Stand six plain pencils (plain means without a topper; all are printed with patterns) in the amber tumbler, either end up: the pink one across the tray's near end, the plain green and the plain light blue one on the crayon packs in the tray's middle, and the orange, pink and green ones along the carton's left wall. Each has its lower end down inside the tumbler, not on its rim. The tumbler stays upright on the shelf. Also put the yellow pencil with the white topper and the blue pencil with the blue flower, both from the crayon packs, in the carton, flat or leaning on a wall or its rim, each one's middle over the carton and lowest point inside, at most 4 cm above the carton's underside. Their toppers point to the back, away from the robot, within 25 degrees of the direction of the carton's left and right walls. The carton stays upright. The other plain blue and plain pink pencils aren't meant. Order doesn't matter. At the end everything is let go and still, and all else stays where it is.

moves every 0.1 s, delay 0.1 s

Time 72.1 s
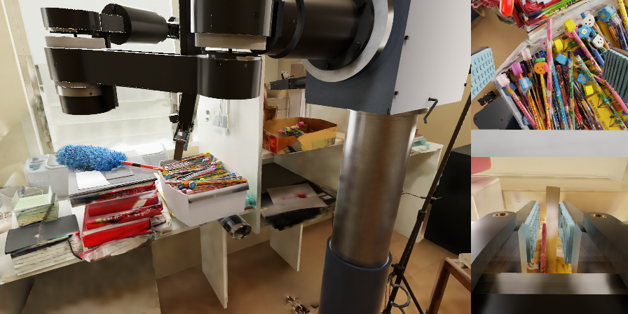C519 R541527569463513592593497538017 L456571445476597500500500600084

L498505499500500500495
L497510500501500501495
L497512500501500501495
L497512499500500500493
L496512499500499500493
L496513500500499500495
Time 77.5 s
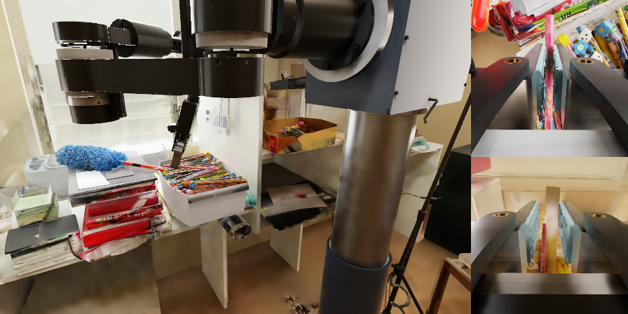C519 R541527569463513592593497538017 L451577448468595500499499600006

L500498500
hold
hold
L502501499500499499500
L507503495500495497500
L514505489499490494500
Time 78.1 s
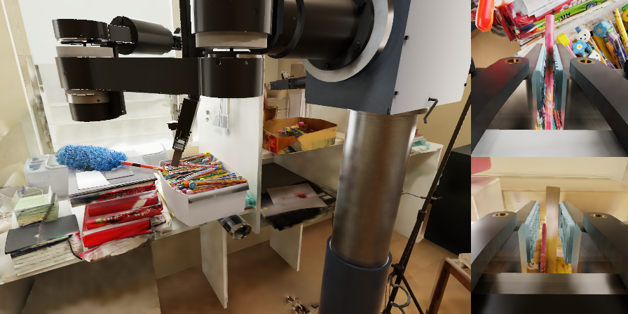C519 R541527569463513592593497538017 L453577448470595500496499600006

L521506484497485491500
L527506481496480489500
L532505479495477487500
L537502478494474486500
L541497477492472486500
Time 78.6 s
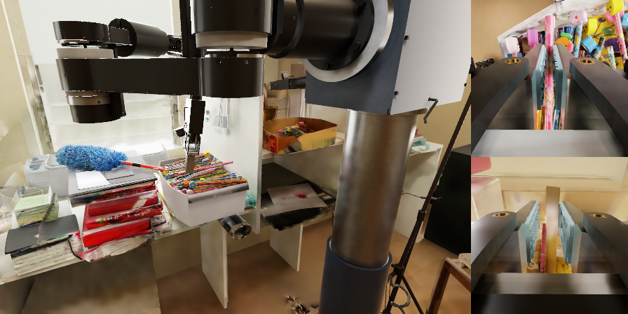C519 R541527569463513592593497538017 L466580439490599487463509593006

L543492478490472486500
L544488480488471486500
L543483483487471486500
L541478486486473487500
L538475490485475488500
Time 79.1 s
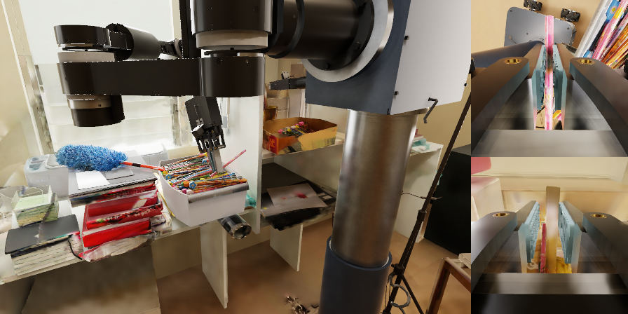C519 R541527569463513592593497538017 L491572428531591470425542551006

L534473493485477489500
L529473495486480490500
L523475496488484491500
L517478498490487493500
L512483499492491495500
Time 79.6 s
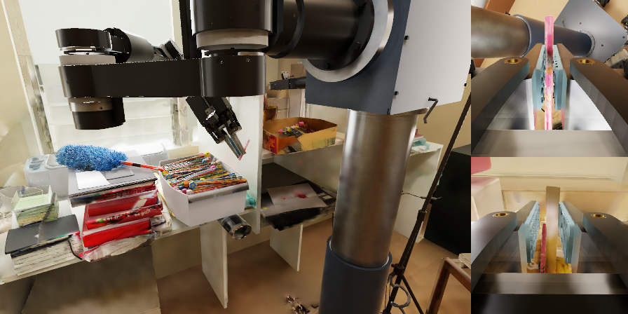C519 R541527569463513592593497538017 L505560425555576466422562513006

L507490500495495497500
L503496500
hold
hold
hold
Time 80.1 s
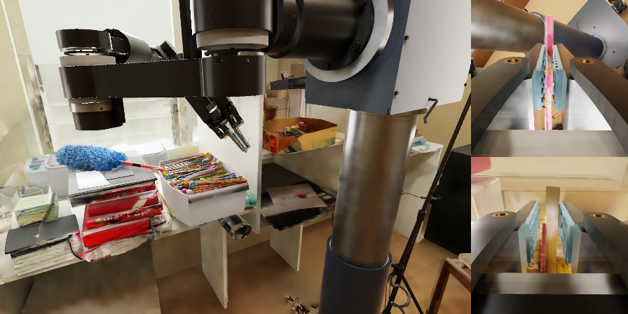C519 R541527569463513592593497538017 L507557425560572465424565504006

hold
R500501499499500501500
R499502497497500501500
R498505494495499501500
R497507490492499502500
R497509486489499503500
R496511482488499503500
R496512478486499503500
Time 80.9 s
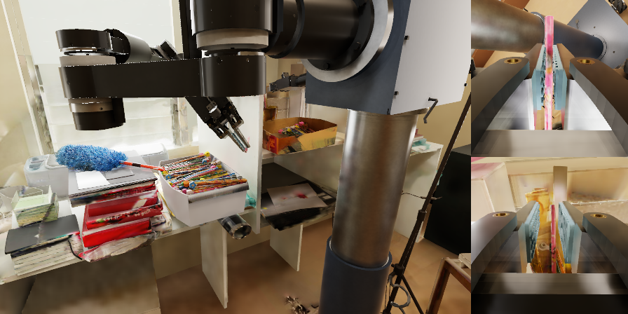C519 R540531563461526588592507539017 L507557425560572465424565504006

R496513472484499503500
R496512466483499503500
R496513461483499502500
R497512457482499502500
R500512452481499502500
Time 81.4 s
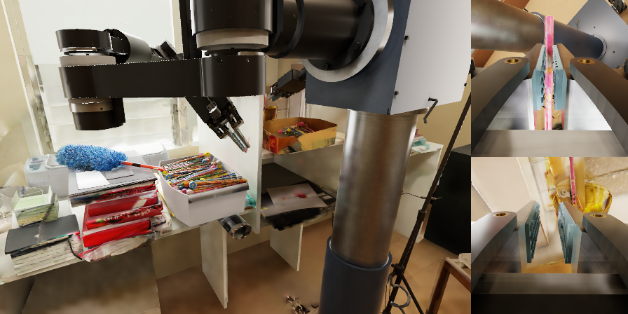C519 R538539544458551575591523535017 L507557425560572465424565504006

R502510449482498501500
R504509446482498500500
R507508445482499500500
R509506445483500499500
R511505446484499498500
